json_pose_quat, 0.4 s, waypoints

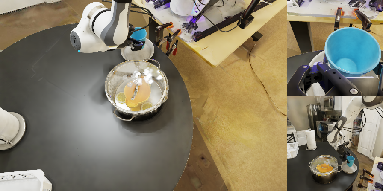R 328 17 106, -83 3 -56, 1 100 4, 71. Camera 768 547 904, -29 -33 -90, -74 67 0
{"arm": {"position": [0.328, 0.017, 0.106], "rotation": [0.466, 0.004, -0.884, -0.018], "gripper": 0.071}}

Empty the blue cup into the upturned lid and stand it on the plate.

{"arm": {"position": [0.336, 0.015, 0.056], "rotation": [0.466, -0.001, -0.885, 0.002], "gripper": 0.031}}
